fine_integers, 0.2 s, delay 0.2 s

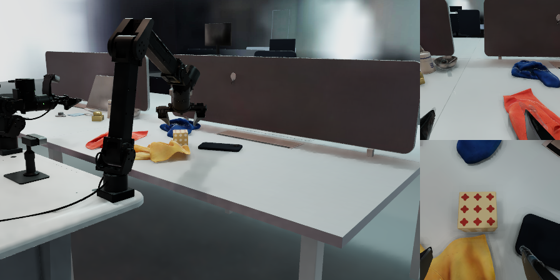R 423 -122 98, 46 45 -76, 71 -71 0, 88. L 246 294 163, 100 -1 -1, -1 -100 1, 88. Camera -553 -1076 373, 74 63 -24, 64 -76 0
42281,-12172,9778,-25207,-10413,-9266,8760,24615,29439,16252,22271,20,21982,8760

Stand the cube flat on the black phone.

42560,-11590,9340,-25007,-10756,-8781,8760,24615,29439,16257,22269,20,21985,8760
